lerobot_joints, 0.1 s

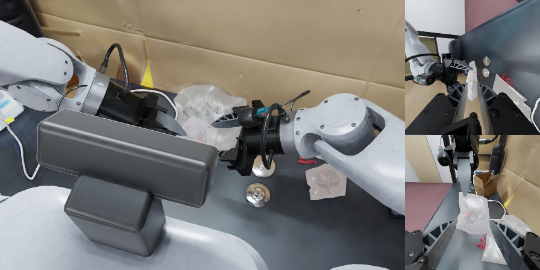R joints -37 -34 7 -104 45 5 38, 326 12 163, -2 86 -50, 100 2 0, 56. L joints -28 -38 73 -115 32 -17 28, 315 63 186, 9 -86 -50, -1 50 -87, 15. Camera -33 -76 857, 46 13 -88, 27 -96 0
{"right_j1.pos": -37.3, "right_j2.pos": -34.3, "right_j3.pos": 6.7, "right_j4.pos": -103.6, "right_j5.pos": 44.6, "right_j6.pos": 5.2, "right_j7.pos": 38.1, "right_grip.pos": 67, "left_j1.pos": -27.6, "left_j2.pos": -37.6, "left_j3.pos": 73.4, "left_j4.pos": -114.7, "left_j5.pos": 32.3, "left_j6.pos": -17.0, "left_j7.pos": 27.7, "left_grip.pos": 19}

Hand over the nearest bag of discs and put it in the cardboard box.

{"right_j1.pos": -37.3, "right_j2.pos": -34.3, "right_j3.pos": 6.7, "right_j4.pos": -103.6, "right_j5.pos": 44.6, "right_j6.pos": 5.2, "right_j7.pos": 38.1, "right_grip.pos": 18, "left_j1.pos": -28.1, "left_j2.pos": -37.4, "left_j3.pos": 73.7, "left_j4.pos": -115.2, "left_j5.pos": 32.1, "left_j6.pos": -16.8, "left_j7.pos": 27.1, "left_grip.pos": 0}
